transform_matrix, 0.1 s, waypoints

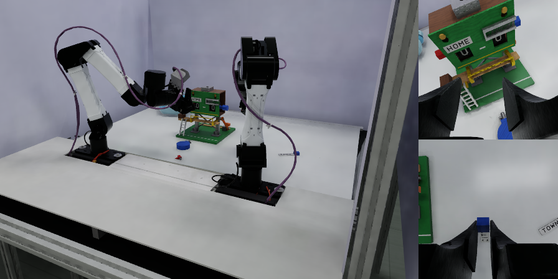R 338 -192 126, 76 0 -65, -3 -100 -4, 15. L 257 55 171, 95 -30 -8, -31 -92 -23, 55. Camera -878 -591 513, 84 41 -36, 44 -90 0
right matrix: 0.646 -0.033 0.763 0.338 -0.050 -0.999 -0.002 -0.192 0.762 -0.037 -0.647 0.126; gripper: 0.015
left matrix: 0.008 -0.315 0.949 0.257 -0.241 -0.922 -0.304 0.055 0.970 -0.227 -0.084 0.171; gripper: 0.055

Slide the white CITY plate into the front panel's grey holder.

right matrix: 0.411 -0.160 0.897 0.349 -0.388 -0.921 0.014 -0.175 0.825 -0.354 -0.441 0.175; gripper: 0.000
left matrix: 0.002 -0.305 0.952 0.258 -0.233 -0.926 -0.296 0.055 0.973 -0.221 -0.073 0.171
